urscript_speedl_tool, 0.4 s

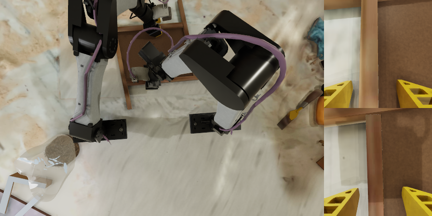R -48 642 155, -43 90 -3, -10 -1 100, 52. L 10 650 419, 55 83 4, 11 -2 -99, 52. Camera 673, 4 100 3, 100 -4 0

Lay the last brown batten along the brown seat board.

speedl(in_tool([0.032, 0.005, -0.100, -0.01, 0.00, 0.04]), a=5) # right
rq_move(0) # right
speedl(in_tool([0.043, -0.001, -0.102, 0.02, -0.01, -0.06]), a=5) # left
rq_move(1) # left
